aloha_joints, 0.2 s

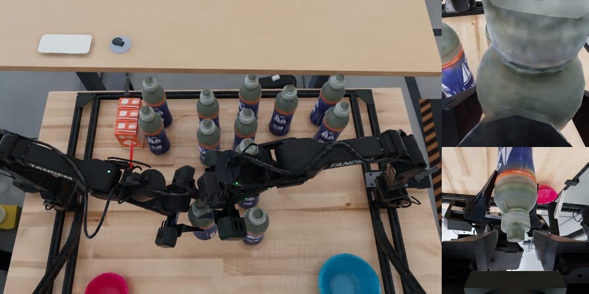R joints 9 109 112 -46 -1 0, -89 54 284, -14 72 -68, -98 -18 1, 48. L joints -13 77 51 -7 -1 0, -90 59 199, -18 -82 -55, -98 22 0, 64. Camera -293 4 1018, 42 1 -91, -1 -100 -1
[-0.220, 1.347, 0.893, -0.120, -0.013, 0.001, 0.80, 0.164, 1.897, 1.948, -0.804, -0.016, -0.006, 0.60]

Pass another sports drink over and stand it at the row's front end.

[-0.221, 1.339, 0.881, -0.093, -0.016, 0.002, 0.29, 0.165, 1.893, 1.962, -0.839, -0.015, -0.006, 0.67]
